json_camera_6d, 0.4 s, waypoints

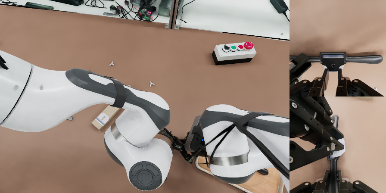R 137 182 755, -51 15 85, 44 -80 41, 19. L 84 138 746, 24 -7 97, -89 -41 19, 22. Camera 771, 0 -46 -89
{"right": {"position": [0.137, 0.182, 0.755], "rotation": [-0.737, -0.585, -0.340, 0.443, -0.797, 0.411], "gripper": 0.019}, "left": {"position": [0.084, 0.138, 0.746], "rotation": [-0.383, 0.909, 0.162, -0.893, -0.409, 0.187], "gripper": 0.022}}

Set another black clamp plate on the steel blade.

{"right": {"position": [0.138, 0.182, 0.756], "rotation": [-0.736, -0.585, -0.340, 0.443, -0.797, 0.411], "gripper": 0.000}, "left": {"position": [0.085, 0.137, 0.745], "rotation": [-0.379, 0.910, 0.167, -0.894, -0.407, 0.189], "gripper": 0.000}}
